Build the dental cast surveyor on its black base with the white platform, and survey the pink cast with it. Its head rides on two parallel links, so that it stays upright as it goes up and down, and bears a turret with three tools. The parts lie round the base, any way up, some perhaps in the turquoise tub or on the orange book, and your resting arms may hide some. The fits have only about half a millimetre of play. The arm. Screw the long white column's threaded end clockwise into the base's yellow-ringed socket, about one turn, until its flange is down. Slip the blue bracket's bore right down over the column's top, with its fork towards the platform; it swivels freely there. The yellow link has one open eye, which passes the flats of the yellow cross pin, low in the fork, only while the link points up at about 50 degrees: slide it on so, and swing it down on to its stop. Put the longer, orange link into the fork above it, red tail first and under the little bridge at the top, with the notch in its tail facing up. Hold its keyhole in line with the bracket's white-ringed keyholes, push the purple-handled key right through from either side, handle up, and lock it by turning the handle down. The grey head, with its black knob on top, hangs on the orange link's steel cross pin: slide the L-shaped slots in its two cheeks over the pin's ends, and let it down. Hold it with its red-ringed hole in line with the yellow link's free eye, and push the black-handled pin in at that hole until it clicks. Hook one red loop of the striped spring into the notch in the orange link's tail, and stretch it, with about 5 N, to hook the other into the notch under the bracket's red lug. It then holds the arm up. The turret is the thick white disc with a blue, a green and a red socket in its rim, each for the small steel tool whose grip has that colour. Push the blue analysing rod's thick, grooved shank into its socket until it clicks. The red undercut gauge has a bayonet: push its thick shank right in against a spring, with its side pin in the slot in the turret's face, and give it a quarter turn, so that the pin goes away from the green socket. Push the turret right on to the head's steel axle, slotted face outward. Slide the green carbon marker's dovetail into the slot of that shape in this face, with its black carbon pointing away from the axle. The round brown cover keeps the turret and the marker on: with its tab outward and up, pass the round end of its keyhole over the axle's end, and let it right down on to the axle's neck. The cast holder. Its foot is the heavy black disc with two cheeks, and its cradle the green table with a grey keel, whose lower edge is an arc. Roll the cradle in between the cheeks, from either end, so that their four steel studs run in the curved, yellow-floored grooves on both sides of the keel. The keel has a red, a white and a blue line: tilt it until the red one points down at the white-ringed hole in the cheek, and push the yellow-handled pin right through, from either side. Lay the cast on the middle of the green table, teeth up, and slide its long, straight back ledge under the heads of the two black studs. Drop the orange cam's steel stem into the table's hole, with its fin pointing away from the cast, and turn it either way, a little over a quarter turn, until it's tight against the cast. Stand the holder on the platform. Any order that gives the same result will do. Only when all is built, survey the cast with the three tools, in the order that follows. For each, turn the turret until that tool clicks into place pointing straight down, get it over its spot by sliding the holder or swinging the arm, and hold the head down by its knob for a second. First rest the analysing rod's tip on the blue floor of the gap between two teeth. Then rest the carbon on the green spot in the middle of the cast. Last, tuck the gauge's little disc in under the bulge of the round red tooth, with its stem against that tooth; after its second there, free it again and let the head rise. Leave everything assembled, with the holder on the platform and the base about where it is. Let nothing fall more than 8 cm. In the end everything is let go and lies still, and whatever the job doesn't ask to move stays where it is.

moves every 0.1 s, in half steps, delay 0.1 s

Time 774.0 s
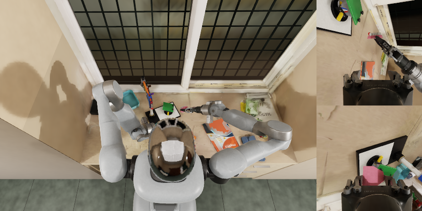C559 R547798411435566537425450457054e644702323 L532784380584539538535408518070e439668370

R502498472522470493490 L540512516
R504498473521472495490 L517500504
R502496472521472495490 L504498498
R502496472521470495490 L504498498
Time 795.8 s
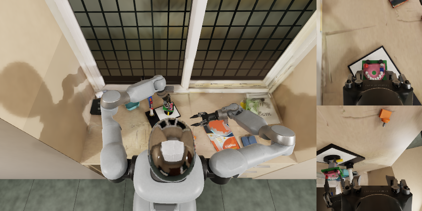C559 R556790385409541494496478403063e646703317 L522801426529596497485501401055e433702371

L500502497500500500507
L498496503
L497496505
L497496505
L497498505
L497498505
hold
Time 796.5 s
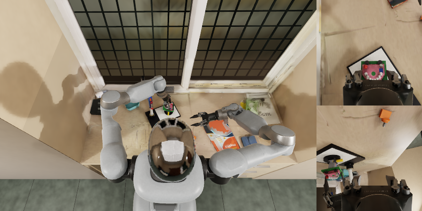C559 R556790385409541494496478403063e646703317 L522801426530595497484501401063e433702371

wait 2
R497486515 L489470502
R494472530 L480444501
R487454547 L479420495502502497500
R482448553 L485414482503506495500
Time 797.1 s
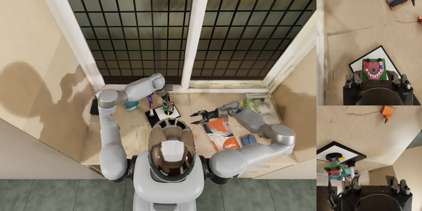C559 R556786389409541495495477403063e646703319 L519794426529596497485502401063e430698370

R483446556 L505436457506514492492
R483450552 L522458440508518489492
R486454549 L528476429508520486494
R486458544 L534484431508522486490e464490485
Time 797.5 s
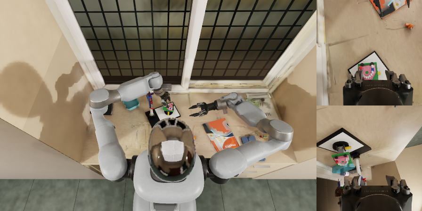C559 R553776399409541495495477403063e644701324 L520782418535594498476507403057e421693367

R486460541 L536494430509522487491e472494488
R487462540 L535500429509520487493
R489468534 L534506431509520487489
R489474529 L538510429509520487491
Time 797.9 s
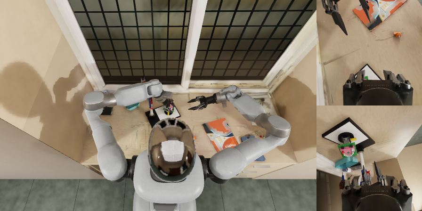C559 R551769407409541495496477403063e642700329 L528781406544590499464516408046e415693365

R490476525 L540510428508520486494
R492484514 L524506456504512491500
R495494507 L524510458506512492491
L532516451508516489491
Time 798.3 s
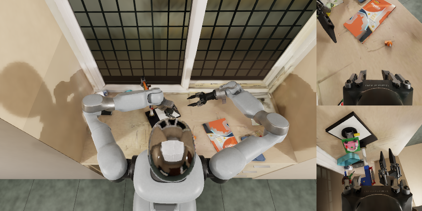C559 R550765411409541495495478403063e640699331 L534782395550587498456523413040e413696363

R496500499 L538524431506520487493
R497500498 L520516458503510492500
R497500498 L520518460505510493491
R496500499 L531524456507514490491
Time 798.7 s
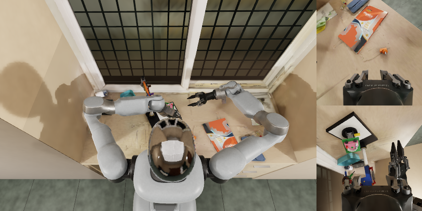C559 R551765411409541495495478403063e640699331 L540786386555583497449530419031e412700363

R496500499 L537534436505518489494
R497500498 L524520458502510494500
R497500498 L522526464502508494500
R497500498 L531536463506512492500
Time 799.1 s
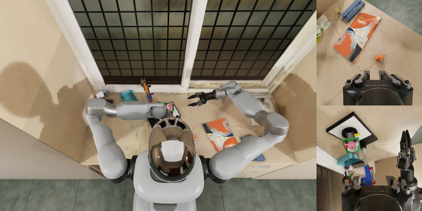C559 R551765411409541495495478403063e640699331 L545790377560580495445537425023e414705363

R497500498 L535552446506514492500
R496500499 L522530469503508495500
L515536481500504497500
L516542491502502497500e513538495
